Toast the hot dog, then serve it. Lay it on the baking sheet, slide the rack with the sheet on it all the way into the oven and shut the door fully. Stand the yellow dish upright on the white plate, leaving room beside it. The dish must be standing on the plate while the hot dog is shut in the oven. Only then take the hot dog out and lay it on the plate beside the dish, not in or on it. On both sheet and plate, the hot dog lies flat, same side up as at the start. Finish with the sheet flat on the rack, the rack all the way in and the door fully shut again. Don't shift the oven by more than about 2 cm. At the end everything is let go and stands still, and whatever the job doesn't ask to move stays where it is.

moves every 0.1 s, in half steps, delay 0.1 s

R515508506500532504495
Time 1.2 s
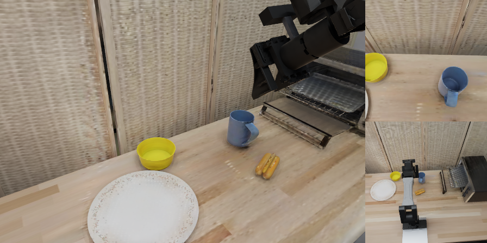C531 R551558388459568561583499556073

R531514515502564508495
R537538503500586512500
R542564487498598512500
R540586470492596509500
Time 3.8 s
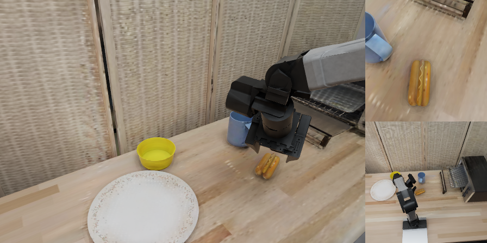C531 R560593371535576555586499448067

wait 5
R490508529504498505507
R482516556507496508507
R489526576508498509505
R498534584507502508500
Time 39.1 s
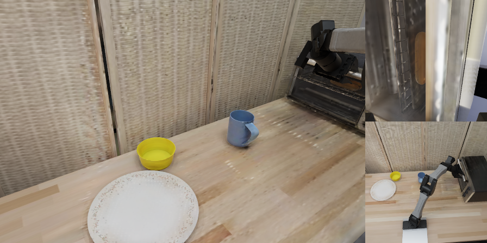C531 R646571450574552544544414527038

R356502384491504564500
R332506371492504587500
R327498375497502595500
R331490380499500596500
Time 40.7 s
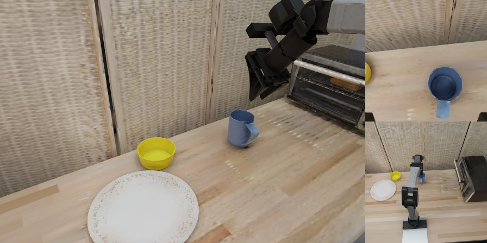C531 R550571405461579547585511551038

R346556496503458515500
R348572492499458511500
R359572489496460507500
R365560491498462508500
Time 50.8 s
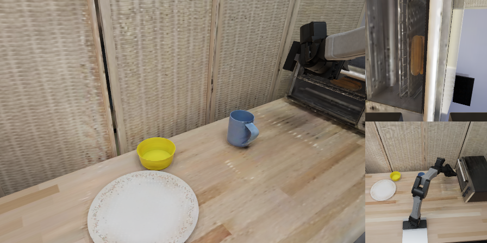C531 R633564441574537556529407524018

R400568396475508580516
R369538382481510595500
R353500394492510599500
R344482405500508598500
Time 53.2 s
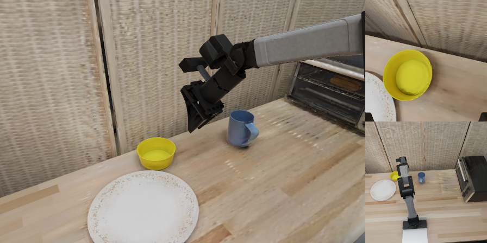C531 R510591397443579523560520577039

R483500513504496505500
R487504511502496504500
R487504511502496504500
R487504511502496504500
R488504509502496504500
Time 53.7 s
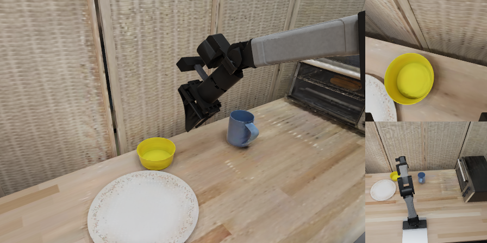C531 R509590398443578524560520578039

R492504507
R495502504
hold
hold
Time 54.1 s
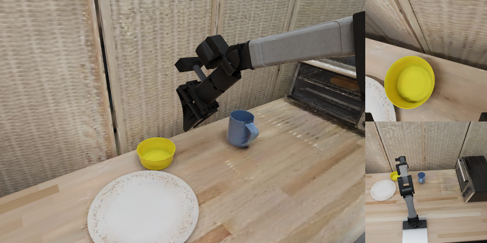C531 R507591398441577523558520579039

hold
hold
R487512515500502500507
R470522529502502504507
R457538540
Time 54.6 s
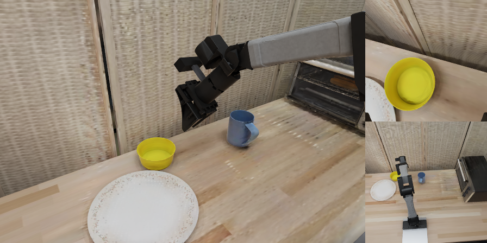C531 R506591400440577524558520579044

R452548540
R449552538
R445548536
R451544525
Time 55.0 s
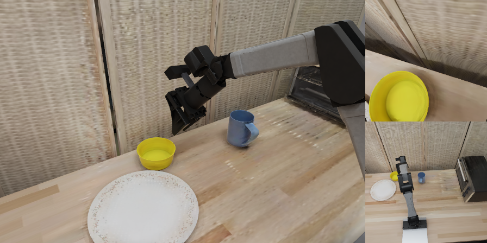C531 R499600407440576524557520579046

R458542518502502504500
R468544507
R474546506
R481542501
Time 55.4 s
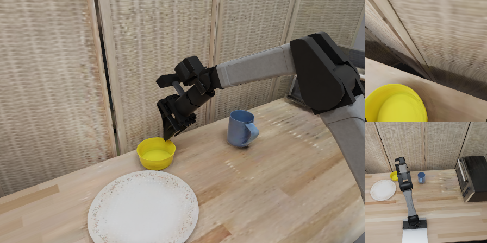C531 R493607410439575524556520580046

R488540498499504497500
R498536492498504496500
R505538487495504493500
R508532486495504493500
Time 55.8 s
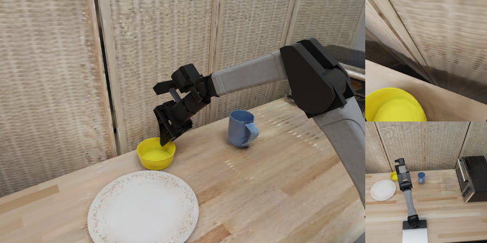C531 R491612410438575524555520581046

R510528487495506493500
R510526487495506493460
R509524489497506494460
R510524487496504495468
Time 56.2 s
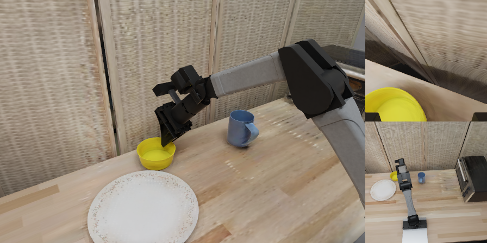C531 R490613410439575523556520580022

R510524487496504495489
R511524488495504493500
R515522486493502492500
R516522484493502492500
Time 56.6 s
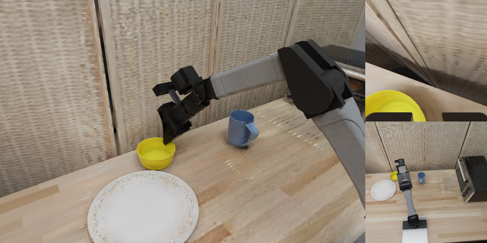C531 R490613410438574525556521580003

R514522483493500492497
R513522485493500492497
R513522485493500492497
R513520485493500492497
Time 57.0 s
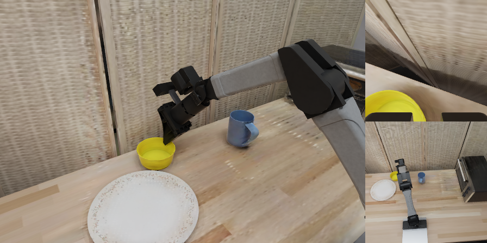C531 R490613410438574525557521580003

R513522485493500492497
R513522485493500492497
R515522486493500492497
R513522485493500492497
R513520485493500492497
R513522485493500492497
R513522485493500492497
R513522485493500492497
R513522485493500492497
R513502485493500492497
R513484485493500492497
R514464483493500492497
R514442480493500492497
R509410473494500494497
R501376470
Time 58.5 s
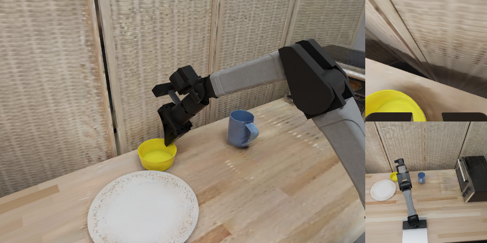C531 R491613408442578523558521579003

R488346464504498505497
R476320457509496512498
R465326432511490518498
R460344416510486519498
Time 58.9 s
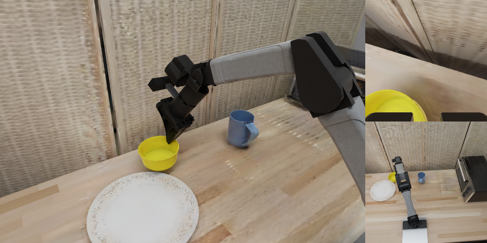C531 R492603400447583519559519579003

R462378400508484518498
R467412392506482515498
R472438388505482512498
R468444390506482515498
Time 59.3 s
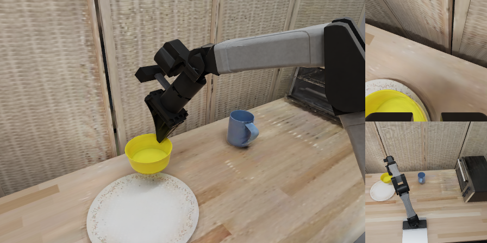C531 R487592382444582514550520584003

R469450404506488517498
R465450420511492522498
R463458440510498526498
R461468451512502527498
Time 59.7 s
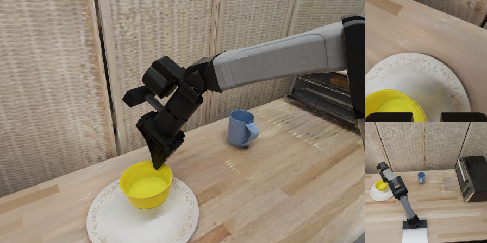C531 R487597361448585507543519588003

R461470464511504529498
R457466474511504529498
R453446494510504531498
R449428513509504533498
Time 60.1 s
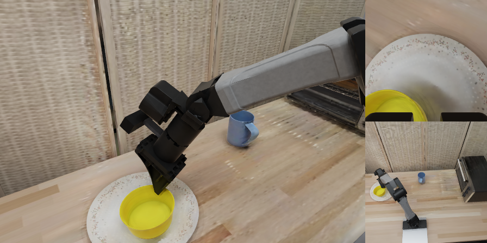C531 R489605351449586507542518589003

R451420523509504533498
R455420523507504532498
R460422521508502530498
R461424520507502529498
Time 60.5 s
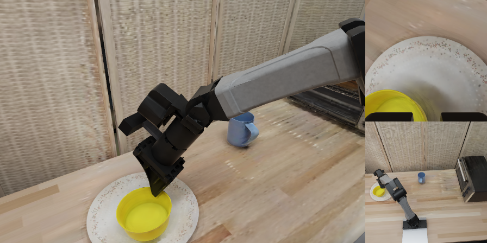C531 R487604351447584509543518589003

R465432517507500525498
R474452510504500518498
R484478507501500510498
R494494503
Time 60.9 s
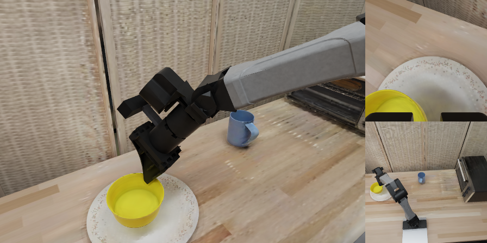C531 R483596352438578512541519589003

hold
hold
hold
hold
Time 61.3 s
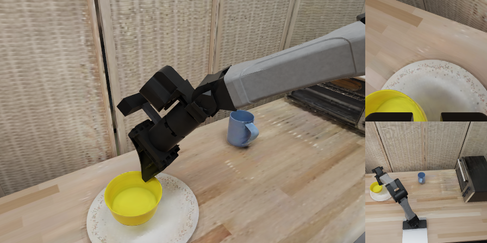C531 R482595353437577512541520589003

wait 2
R478506506505500512498
R453510515510500524498
R455534511508500523498
R473566503507500513498
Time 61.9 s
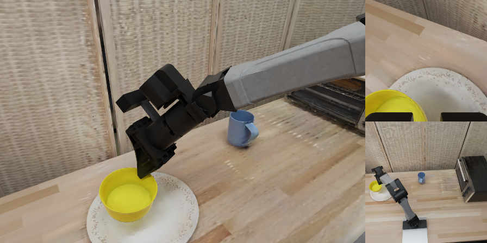C531 R480594354433573513540521589003

R496592495500498500498
R508604491498498492498
R520602488494500485498
R525596484494498483498
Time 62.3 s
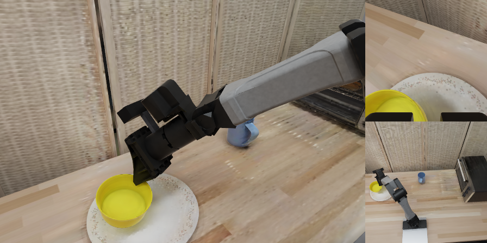C531 R477601355429569514539521590003

R522574485496498486498
R517558487497498489498
R513546489499498490532
R510540490498498492532
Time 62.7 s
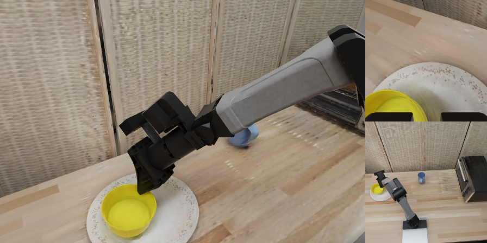C531 R478607354431571513539521589005

R512542491498500492526
R512542491499500490505
R516540493499500490500
R515534494499500490500
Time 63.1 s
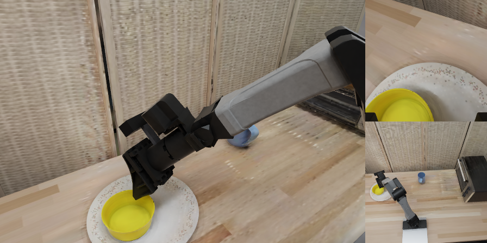C531 R478608354432572513539521589035

R511518497
R504504498
hold
hold
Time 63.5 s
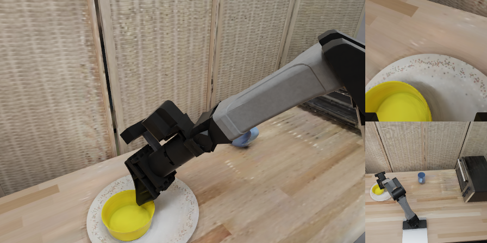C531 R480612353434574513540521589035

hold
hold
hold
hold
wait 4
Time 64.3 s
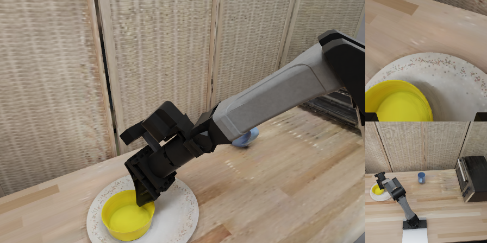C531 R480612353434574513540520589035

R515486494497500494500
R530474487494500485500
R531450485494500485500
R520420488496500491500
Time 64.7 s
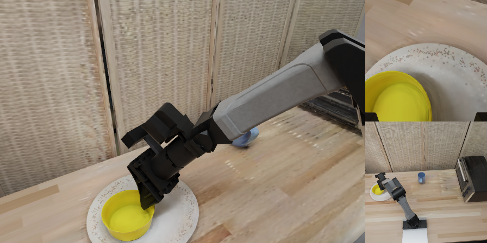C531 R484613351439579511541520589035

R513388493498500496500
R516372495499502497500
R533362507503508499513
R546362517503512499513
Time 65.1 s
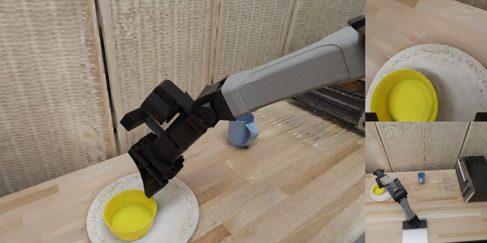C531 R486600350442581510542519589038

R578380542506526497508
R599398561509536496500
R631422581509546489500
R650438585508550486500
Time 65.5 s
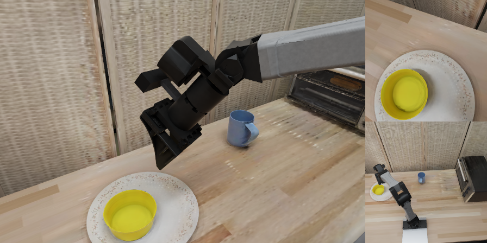C531 R496581355443580519550516585049

R661454577505548482500
R665462570503546479500
R661460568504542477500
R659458569505540475500
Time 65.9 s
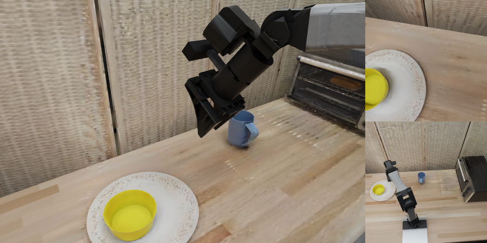C531 R516572366453582533568509573049

R658458573509534473500
R655450579511530472500
R654446585513524468500
R652444588515522465500
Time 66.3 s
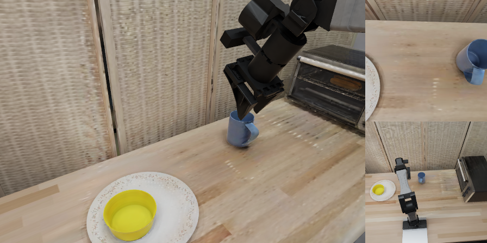C531 R544567380475587544584496554049

R651450594515518458500
R653460600514516451500
R653472607509514443500
R655476608508512438500
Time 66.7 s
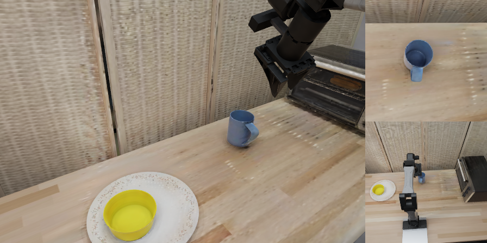C531 R567559395498585552588476542049

R655474613510510434500
R654472614509508431500
R652470618509508431500
R649466626513510432500
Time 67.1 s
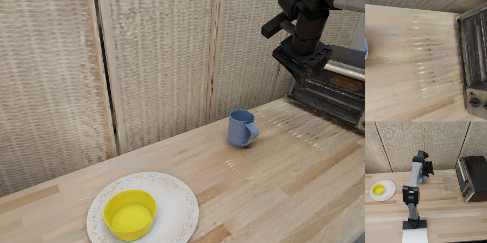C531 R590558411528581552578449536049

R647464627515510433500
R647460627516510431500
R645458626515512433500
R644460623516512435500
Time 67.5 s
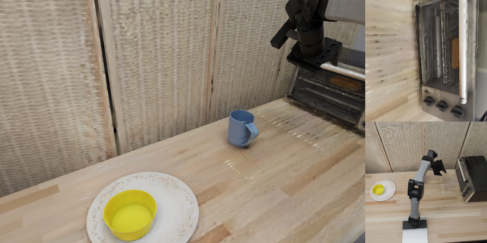C531 R612557428555566551559426532049

R632476611513510448500
R623490599510508458500
R599508581509506475500
R578524569509502492500
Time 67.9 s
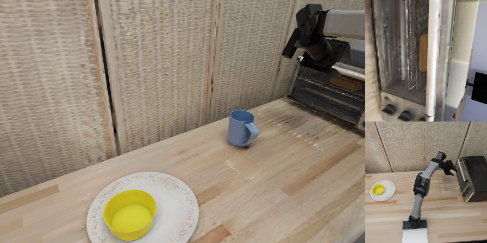C531 R632560442572551548541414530049

R564526554507500499500
R558526549508500502500
R549522544508500502500
R545520539508498502500
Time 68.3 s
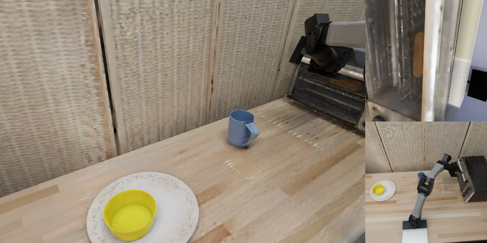C531 R642565448574549545539413530049

R540520534507500504500
R538518531505502503500
R531512527508502502500
R520508521506500501500
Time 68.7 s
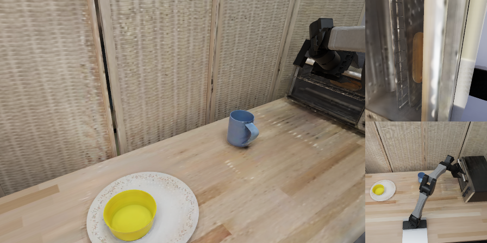C531 R647569451575550544540413529049

R513504517506498501493
R512502516506498501493
R512504516505498503487
R510504515505498503487
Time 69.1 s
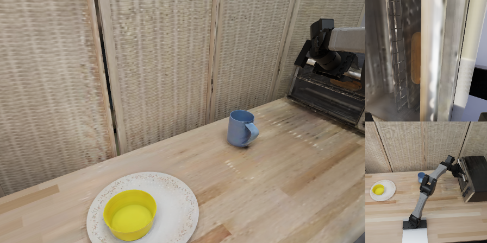C531 R647569451575549544540413529038

R511504513503498502487
R508502509503500502489
R503500506502500501487
R500498504502500501493
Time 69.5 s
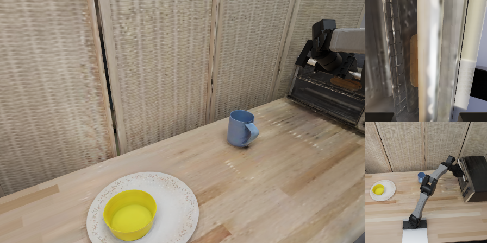C531 R649569452574550545541413528018

R500498504503498499493
R500498504503498499493
R500498504501498498504
R500498504
R500498504
R502498505
R500498504
R500498504
R500498504
R500498504
R502498505
R500498504
R500498504
R500498504
R500498504
R496504500500498500500
R489510496
R478512490498498503500
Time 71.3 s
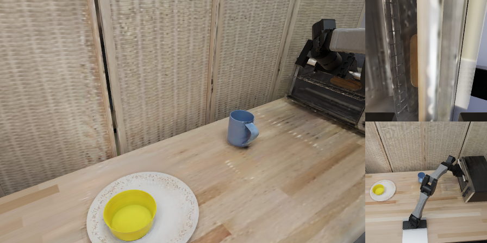C531 R649569452574550545541413528018

R469512482
R457518471495498509500
R446522461491498511500
R428530448488498514500
